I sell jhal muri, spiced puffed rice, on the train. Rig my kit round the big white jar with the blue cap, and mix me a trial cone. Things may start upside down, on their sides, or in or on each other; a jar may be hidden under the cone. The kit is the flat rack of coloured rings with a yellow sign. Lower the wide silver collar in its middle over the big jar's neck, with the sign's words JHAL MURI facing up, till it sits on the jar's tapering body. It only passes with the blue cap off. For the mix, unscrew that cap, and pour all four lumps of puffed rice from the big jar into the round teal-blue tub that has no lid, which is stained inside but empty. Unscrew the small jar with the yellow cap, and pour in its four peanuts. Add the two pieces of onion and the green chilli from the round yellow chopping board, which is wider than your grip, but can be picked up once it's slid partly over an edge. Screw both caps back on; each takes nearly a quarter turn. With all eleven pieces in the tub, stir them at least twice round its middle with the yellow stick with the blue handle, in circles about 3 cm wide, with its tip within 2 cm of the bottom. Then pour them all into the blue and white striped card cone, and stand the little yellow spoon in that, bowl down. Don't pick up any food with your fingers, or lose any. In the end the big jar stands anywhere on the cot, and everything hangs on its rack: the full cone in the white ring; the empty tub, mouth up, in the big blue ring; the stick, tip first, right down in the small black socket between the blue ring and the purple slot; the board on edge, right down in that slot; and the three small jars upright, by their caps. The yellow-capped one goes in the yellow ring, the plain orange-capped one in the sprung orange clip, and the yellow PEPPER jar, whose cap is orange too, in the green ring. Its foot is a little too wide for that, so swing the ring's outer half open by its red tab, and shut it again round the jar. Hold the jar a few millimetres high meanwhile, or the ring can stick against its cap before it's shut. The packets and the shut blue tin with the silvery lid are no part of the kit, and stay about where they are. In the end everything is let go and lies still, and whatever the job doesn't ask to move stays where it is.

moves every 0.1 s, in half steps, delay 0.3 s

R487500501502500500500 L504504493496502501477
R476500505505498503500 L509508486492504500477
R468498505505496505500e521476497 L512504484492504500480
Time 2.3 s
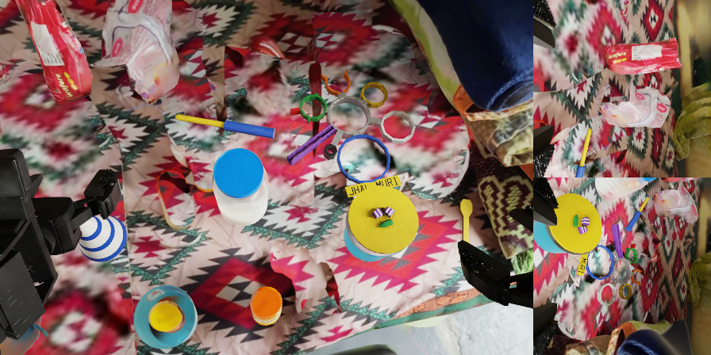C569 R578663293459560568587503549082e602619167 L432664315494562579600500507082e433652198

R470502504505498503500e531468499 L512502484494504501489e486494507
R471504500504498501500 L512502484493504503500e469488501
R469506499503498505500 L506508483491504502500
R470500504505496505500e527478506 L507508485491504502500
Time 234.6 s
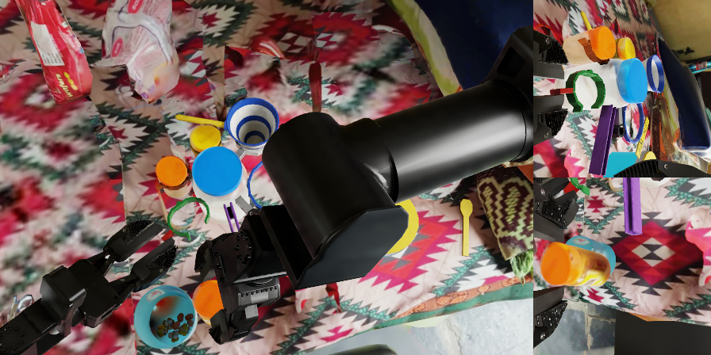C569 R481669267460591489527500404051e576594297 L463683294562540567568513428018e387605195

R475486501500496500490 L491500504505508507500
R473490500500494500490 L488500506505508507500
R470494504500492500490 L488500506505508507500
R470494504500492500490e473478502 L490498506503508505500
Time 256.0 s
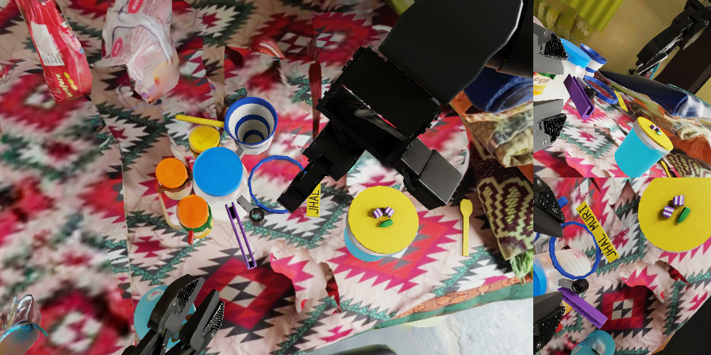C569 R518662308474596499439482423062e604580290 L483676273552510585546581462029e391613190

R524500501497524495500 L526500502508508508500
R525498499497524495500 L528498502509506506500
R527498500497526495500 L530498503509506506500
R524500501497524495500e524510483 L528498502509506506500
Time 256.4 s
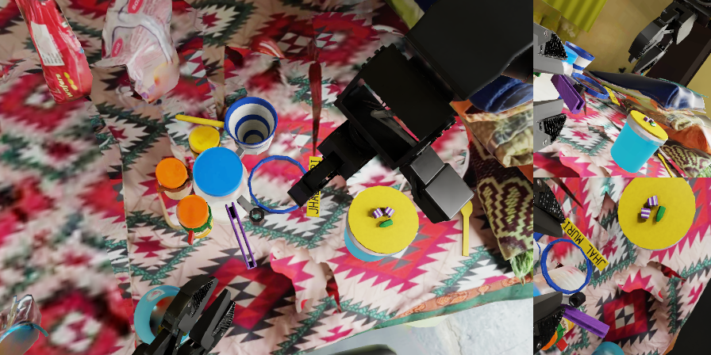C569 R523662308477597501427483434062e609579287 L487676273555508583540585465029e392616191

R524500501497524495500e522514483 L528500504509508506500
R525502497497526497500 L530500503508508508500
R523502497497524497500 L528498504509506506500
R521506497497524495500 L530498503509506506500
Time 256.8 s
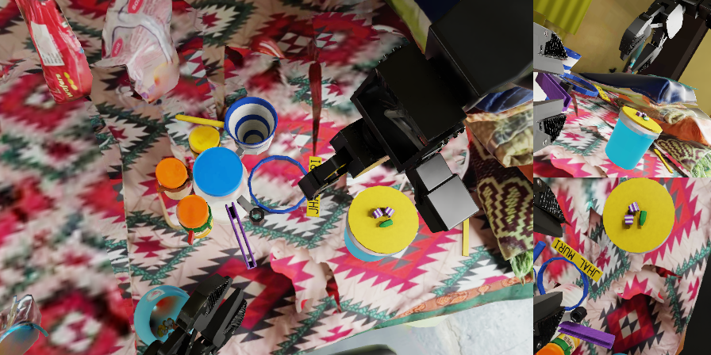C569 R529662309481598503414485451062e614580283 L493676274559506580533589469029e394619193

R523510497497526495500 L532502505509506506500
R526510496495524495500 L530502505509506506500
R525512497495522497500 L530502505509506506500
R523512499497524497500 L532502505509506506500
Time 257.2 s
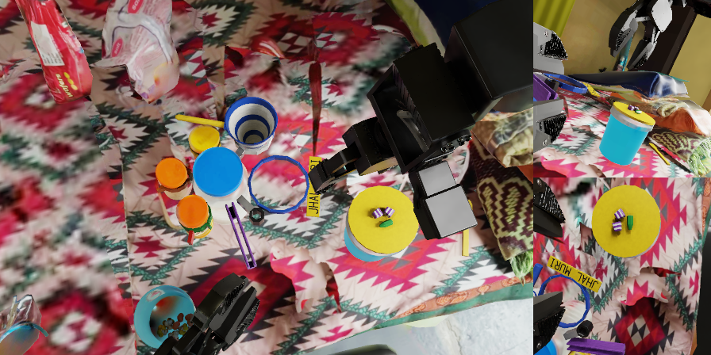C569 R534663309485599505406487468062e618581280 L499676274563504578527592473029e396623194

R525514497497524495500 L534504506509508506500e516522502
R515508495497514497500 L522502503505504505500e511516498
R515508495497514497500 L520502504505502503500
R519510498497520497500 L528504502505506503500
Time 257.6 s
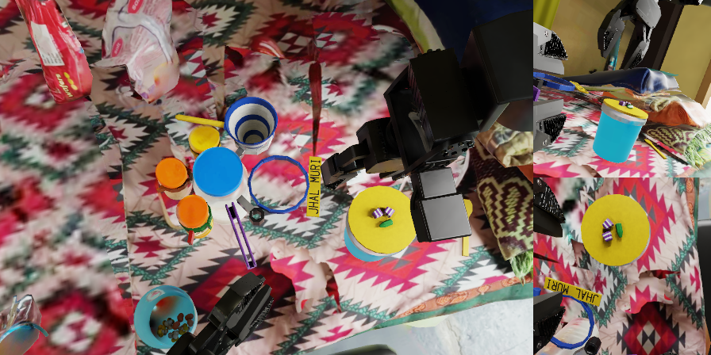C569 R539665309488599505402489483062e622582277 L504677275566502575522595478029e398626196

R521512497497522495500 L534506504507506506500
R517510498497516497500 L523502505507504506500
R515510495497516497500 L525504506505504503500
R519510498497520497500 L527506506507506506500
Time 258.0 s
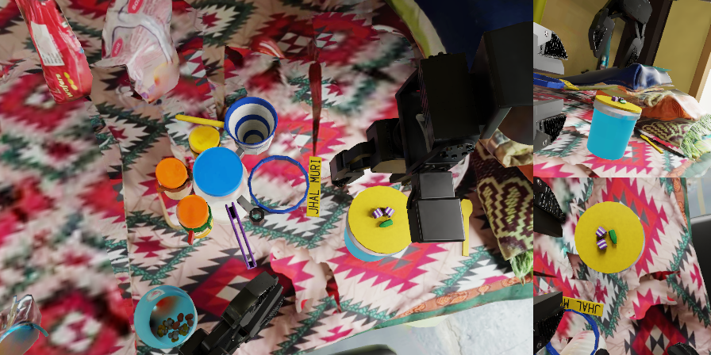C569 R543667309492600504400492498062e624583275 L509678275568502573517597482029e401629197

R519510496497520497500 L531506507507506506500
R519510498497518495500 L527504506507504504500
R517510496497518495500 L529504507507504504500
R517510496497518497500e508514490 L530506505507506506500
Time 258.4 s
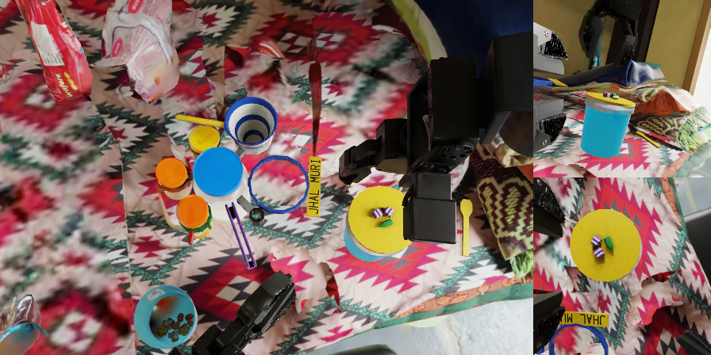C569 R546668309494600504401494510062e625584273 L513679276571501571514598485029e403632199

R519512496497520497500e509516488 L531506507507506506500
R516510500497518497500 L527506506507504506500
R513510499498514498500 L527504506505504503500
R511512498498512500500 L523504505505504503500
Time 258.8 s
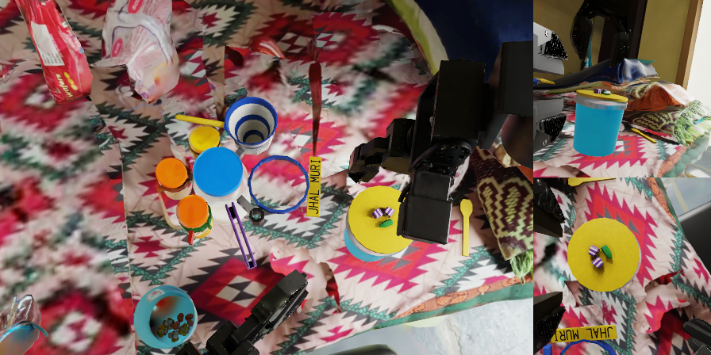C569 R551671309498600502403497525062e627585271 L519681277574501568509599490029e406635202

R509514498498510500500 L523504505505504503500
R509514498498508498500 L521504505503504503500
R508512500498508498500 L520502504503502503500
R507510497498508500500 L518500504505502503500
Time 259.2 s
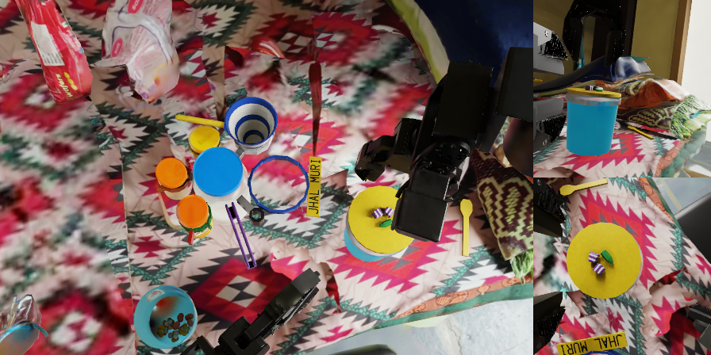C569 R553673309499600501406499534062e628586270 L524683277576500566506600493029e409637204

R504506499 L512500503
R502508498 L509502504
R500512498 L511500505502502500500
R500512498 L514500503
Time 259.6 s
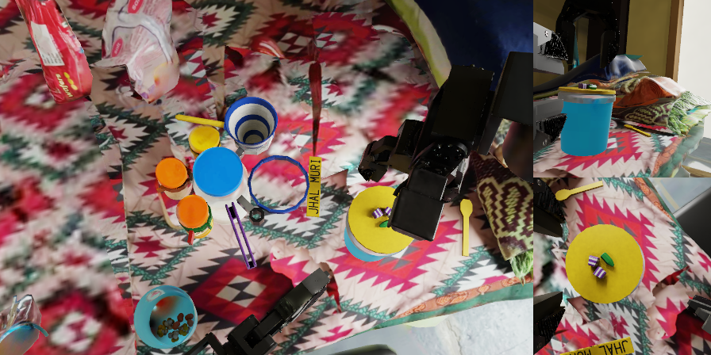C569 R555674309500600501408500538062e628587270 L527683278577500564503600496029e411639206

R500512498498502500500 L512500503503502503500
R500512500 L512500501
R500512500 L512500503
R500510500500502500500 L513500505502502500500
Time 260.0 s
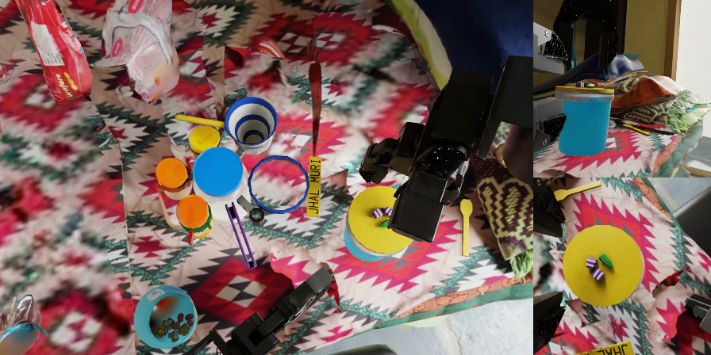C569 R555676309500600500408500539062e628587270 L528684278577500563502600497029e412639207

R500510500 L512500503
R500512498 L512500503503502503500
R498512498 L512500503
R500512500498502498500 L511500505502502500500
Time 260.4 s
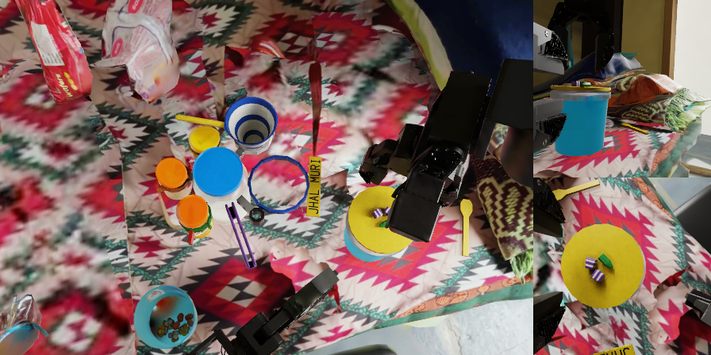C569 R556678309500600500408500540062e628588270 L530684278578500563501600498029e413640207

R500510500 L511500505502502500500
R500508500 L510498502
R500504500 L506498501
L504498501
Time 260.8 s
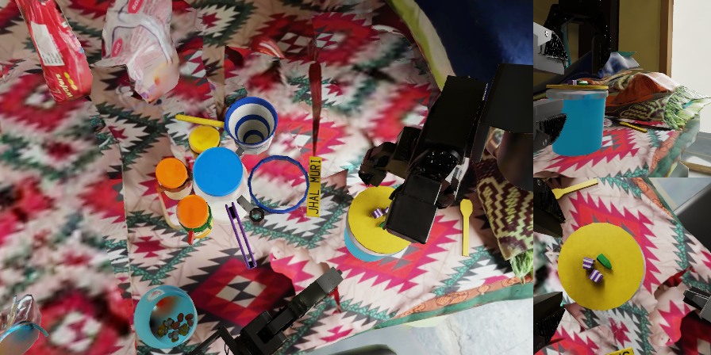C569 R556680309501600500409501541062e627588270 L532685279579500562500600500029e414641208

L504498501
L504496501
L504496501
L504498501
L504498501
L504496501
L504496501
L503496503
L503498503
L503498503
L504498501
L502496500
L504496501
L504496501
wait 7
R501506506500498500500
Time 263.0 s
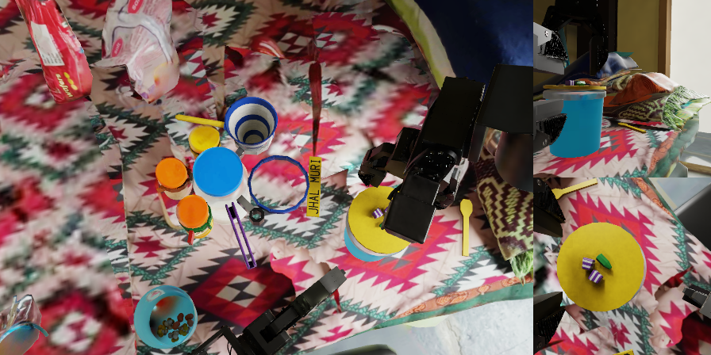C569 R556681309501600500409501541062e627589271 L533685279579500562500600500029e415641209

R503512515500494502500
R504514519
R508514518502496498500
R504510511
R503510507500498500500
R503512507
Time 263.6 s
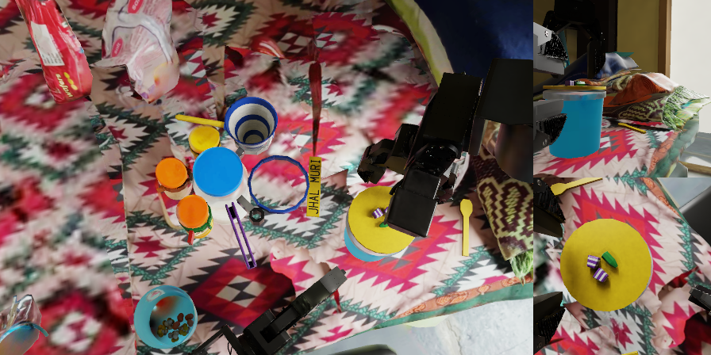C569 R556683312500600500407500538062e626589272 L533685279579500562500600500029e415641209

R505514507500498500500
R503510505
R502508500
R501510496
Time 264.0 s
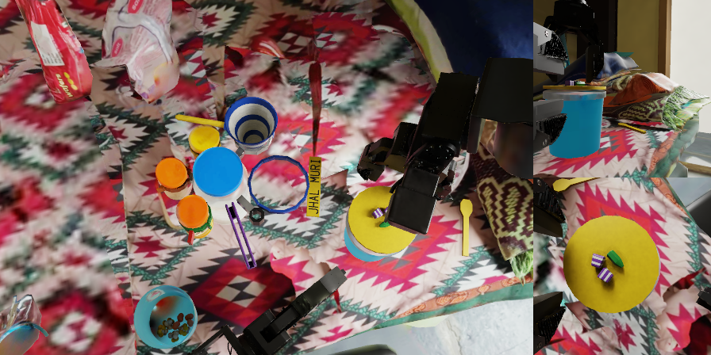C569 R556685314500600500407500536062e625590272 L533685279579500562500600500029e415641209

R499510496
R497506493
R495502493
R496500491
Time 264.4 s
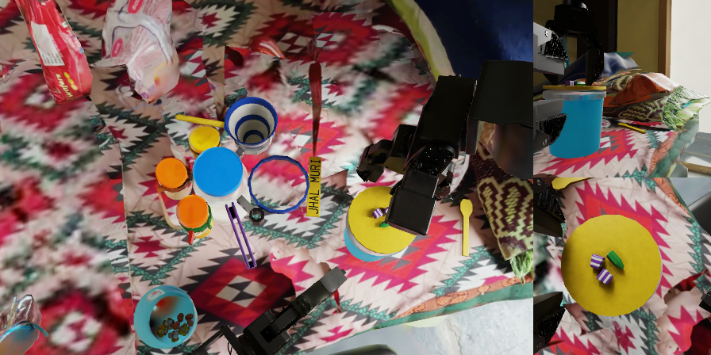C569 R556687314500600500407500536062e625590273 L533685279579500562500600500029e415641209

R498500489
R500500492
R500500492
R500500492
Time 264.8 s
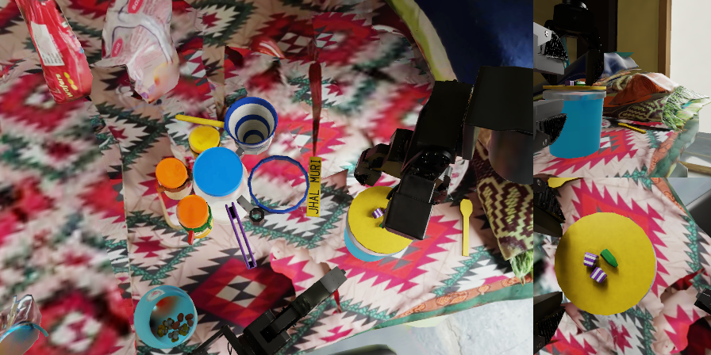C569 R555687312500600500407500536062e625590273 L533685279579500562500600500029e415641209

R500500490
R500500490
R500502492
R501502496
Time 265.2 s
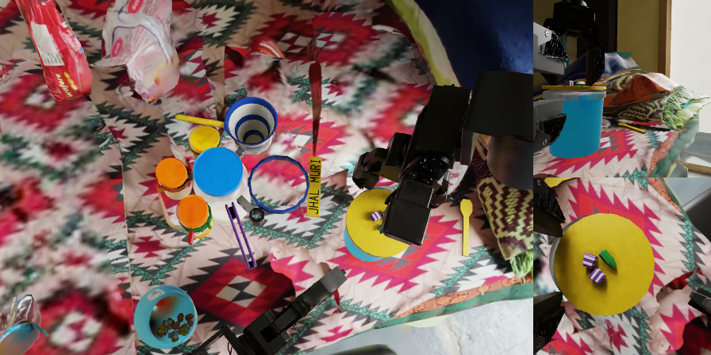C569 R555687311500600500407500536062e625590272 L533685279579500562500600500029e415641209

hold
hold
hold
R501500496
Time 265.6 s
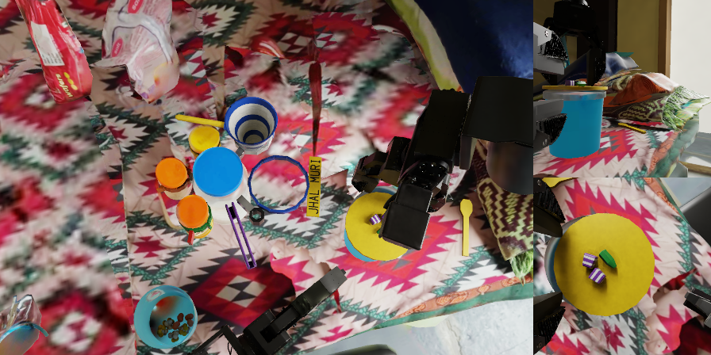C569 R554687309500600500407500536062e625591272 L533685279579500562500600500029e415641209

R500500492
R498500489
R496500489
R497500493
R499500494
R497500493
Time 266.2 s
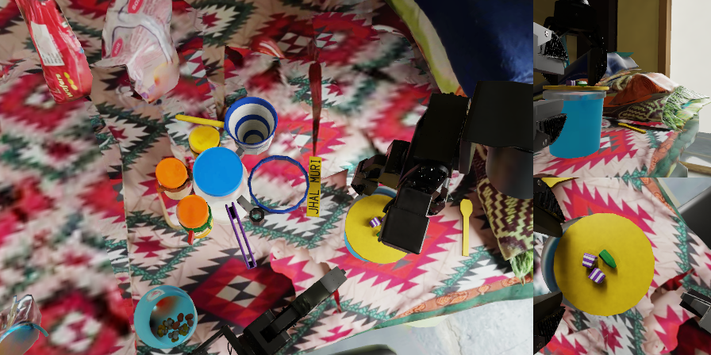C569 R554687308500600500407500536062e626591272 L533685279579500562500600500029e415641209

R498500491
R496500489
R498500491
hold
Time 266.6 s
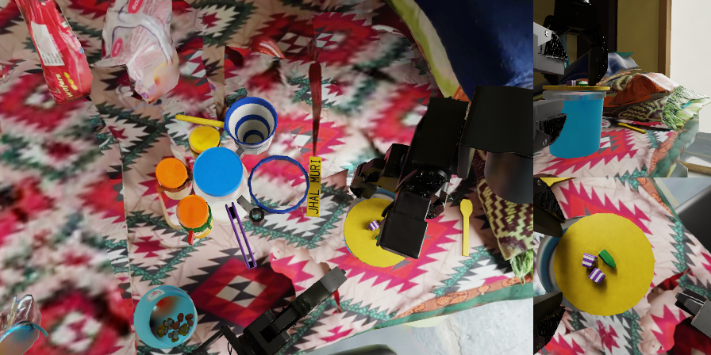C569 R553687307500600500407500536062e626591272 L533685279579500562500600500029e415641209

hold
hold
hold
R503494505 L508500508
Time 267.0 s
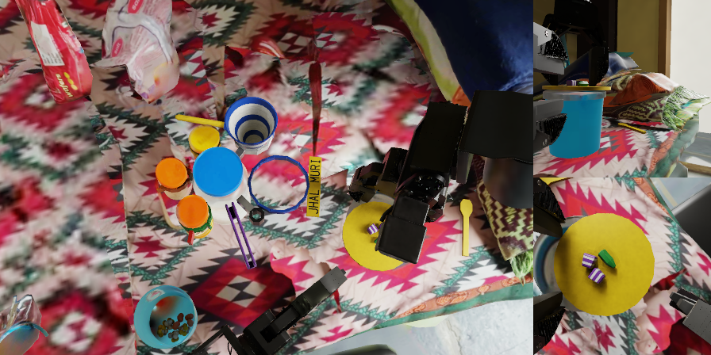C569 R553687305500600500407500536062e626591272 L533685279579500562500600500029e415641209

R503488507 L519502515
R502484511 L525500518502498500500
R501484513 L523500517
R501486513 L519502515500498500500
R500490508 L510502508
R501486506 L505502507
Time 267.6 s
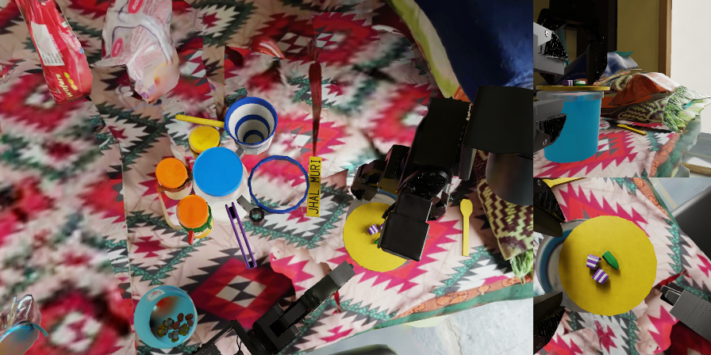C569 R554685306501600500407501536062e626590271 L537684281578500562500600501029e418643211

R501480504 L505502505
R497476505 L505502507
R497478505 L505502507
R497480505 L503502507
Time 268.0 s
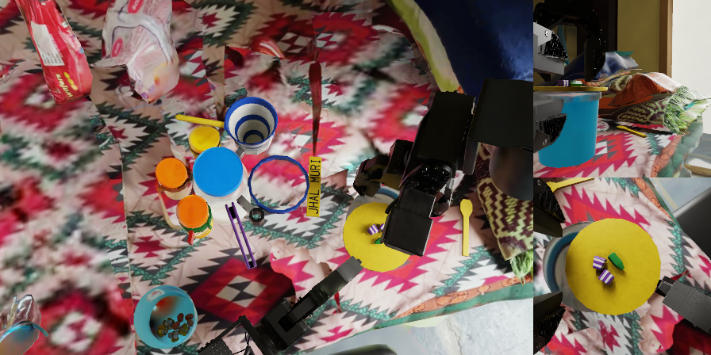C569 R554684307501600500407501536062e627590271 L539684283578500562500600501029e420644212

R499482506 L503500505
R497484505 L503502505
R497486503 L503502505
R497486503 L503502505
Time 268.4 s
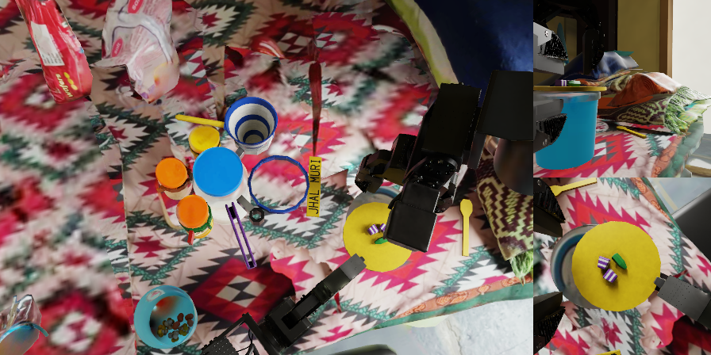C569 R554680307501600500407501536062e627589271 L540684284578500562500600501029e421644212

R499486504 L501502506
R499486504 L501502504
R497486503 L501502504
R497484503 L503502505
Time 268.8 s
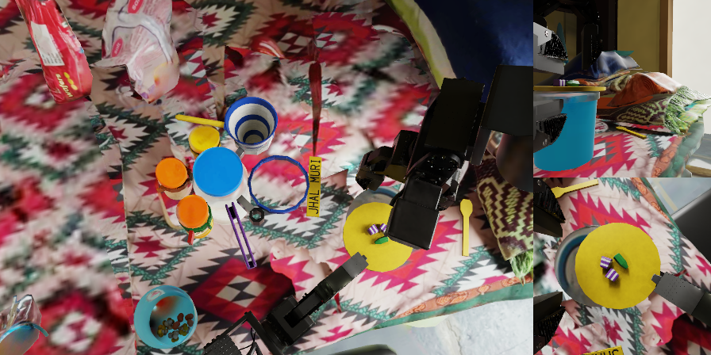C569 R554678308501600500407501536062e627588270 L541685284578500562500600501029e422645213

R497484503 L503502505
R497486503 L503500505
R497486503 L501500504
R499486504 L501502504
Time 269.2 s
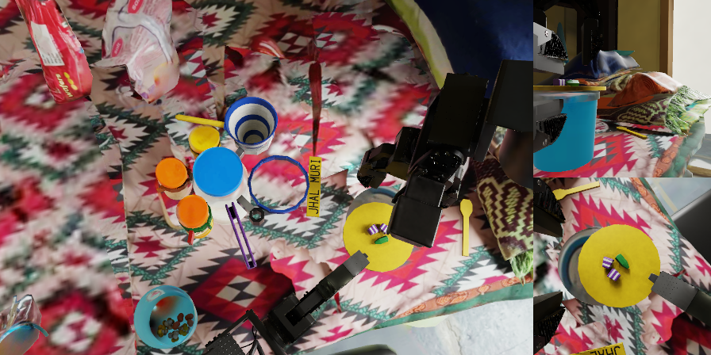C569 R554676308501600500407501536062e628587270 L542685285578500562500600501029e422645213

R499490504
R497494503
R497496503
R497496503
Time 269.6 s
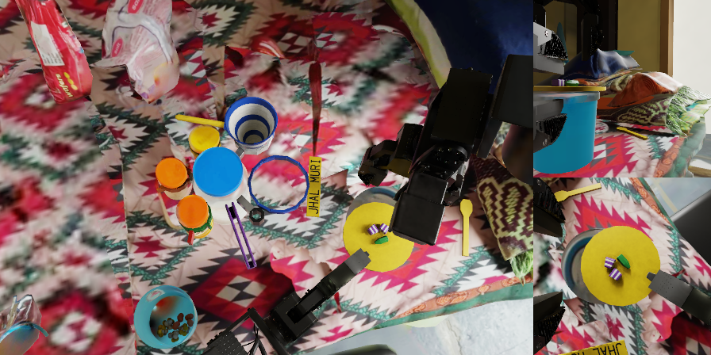C569 R555674308501600500407501536062e628587270 L542685285578500562500600501029e423645214

R497496503
R497496503
R497496503
R498496502
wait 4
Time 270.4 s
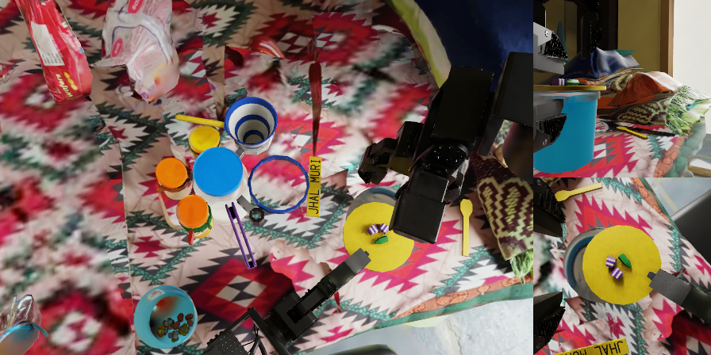C569 R554674308500600500407500536062e628587270 L542685286578500563500600501029e423645214

L500500500500500500470
L500500500500500500470
L500500500500500500479
hold
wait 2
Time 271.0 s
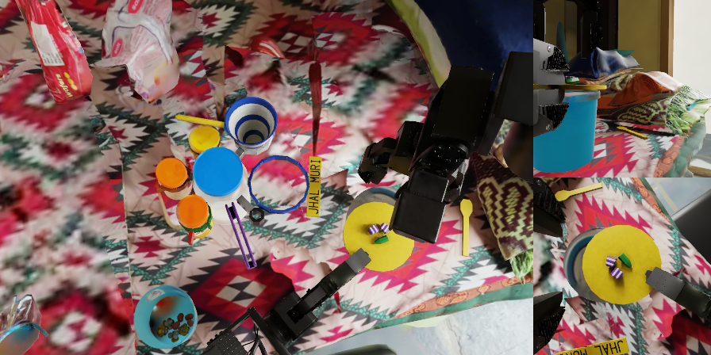C569 R554673308500600500407500536062e628586270 L542685286578500563500600500005e423645214

hold
hold
hold
hold
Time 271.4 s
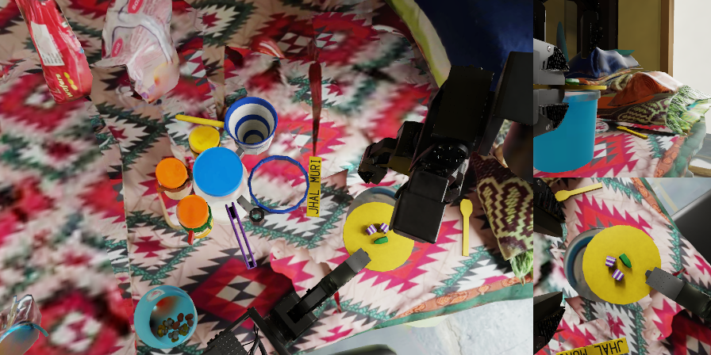C569 R554673308500600500407500536062e628586270 L542685286578500563500600500005e422645214

L498484498
L497468497
L477458491
L461458483
L446466476
L439472470
L443478471
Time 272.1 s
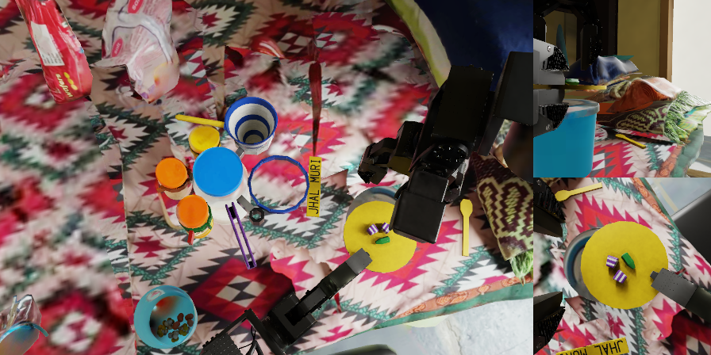C569 R554673308500600500407500536062e628586270 L540678284578500562500600500005e419643212

L444484465
L439486462
L437492461
L437494461
